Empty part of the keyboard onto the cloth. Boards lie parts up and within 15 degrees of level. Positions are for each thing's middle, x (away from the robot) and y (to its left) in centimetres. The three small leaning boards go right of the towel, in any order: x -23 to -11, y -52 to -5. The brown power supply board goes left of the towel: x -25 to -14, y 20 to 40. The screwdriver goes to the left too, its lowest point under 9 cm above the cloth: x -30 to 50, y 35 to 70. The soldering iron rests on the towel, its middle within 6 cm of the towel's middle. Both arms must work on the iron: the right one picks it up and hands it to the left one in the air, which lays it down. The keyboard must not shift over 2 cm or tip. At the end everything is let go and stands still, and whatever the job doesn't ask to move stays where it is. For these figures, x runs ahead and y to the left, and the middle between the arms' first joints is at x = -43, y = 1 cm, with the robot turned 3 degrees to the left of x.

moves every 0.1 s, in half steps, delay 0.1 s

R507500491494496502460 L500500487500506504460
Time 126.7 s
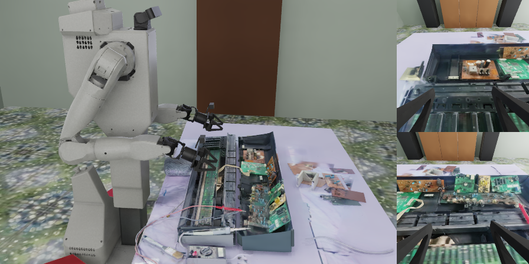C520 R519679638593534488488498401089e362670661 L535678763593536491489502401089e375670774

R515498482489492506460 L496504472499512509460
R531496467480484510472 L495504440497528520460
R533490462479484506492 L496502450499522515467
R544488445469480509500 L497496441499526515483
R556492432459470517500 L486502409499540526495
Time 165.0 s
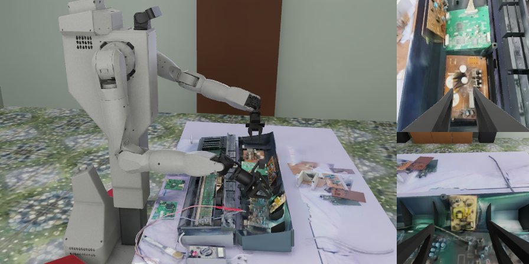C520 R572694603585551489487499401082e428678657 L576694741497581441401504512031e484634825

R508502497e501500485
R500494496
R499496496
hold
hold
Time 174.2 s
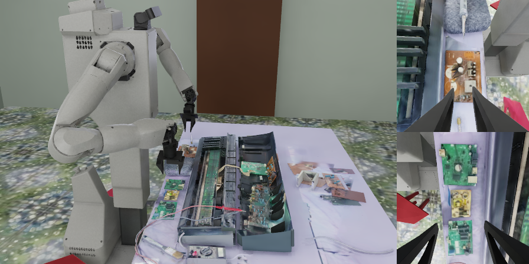C520 R470692647502598518600500490071e382631573 L485693781493579440401500512028e434575872

R500490500e494506507 L502490506
R497502503 L503496501e508490499
R495502504
L495502498
L492502501
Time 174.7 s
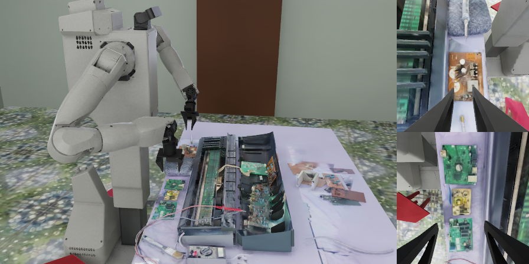C520 R470690647502598518599500490071e382631573 L485691782493579440401500512028e434572872

L504496499
L504496499
hold
hold
hold
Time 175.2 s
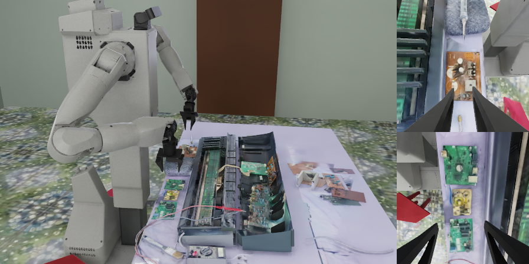C520 R470690647502598518599500490071e382631573 L485691782493579440401500512028e434572872

hold
hold
hold
hold
hold
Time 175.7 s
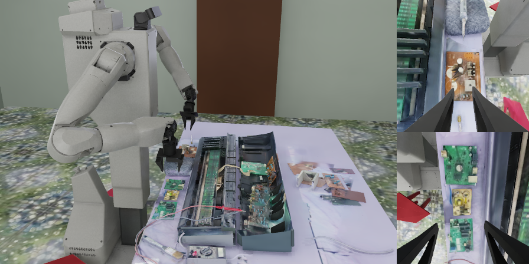C520 R470690647502598518599500490071e382631573 L485691782493579440401500512028e434572872

hold
hold
hold
hold
hold
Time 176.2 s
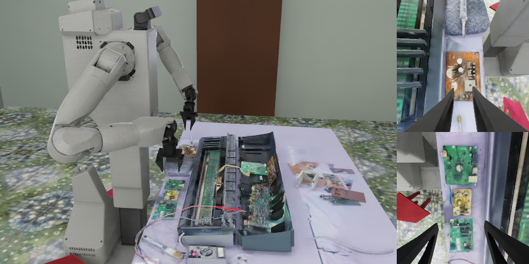C520 R470690647502598518599500490071e382631573 L485691782493579440401500512028e434572872

hold
hold
hold
hold
hold
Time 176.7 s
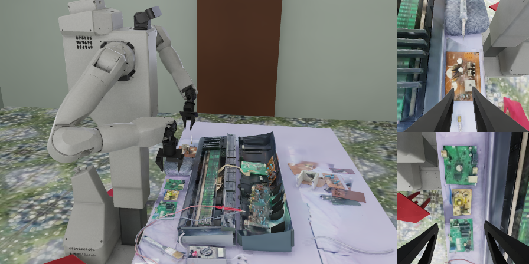C520 R470690647502598518599500490071e382631573 L485691782493579440401500512028e434572872

done
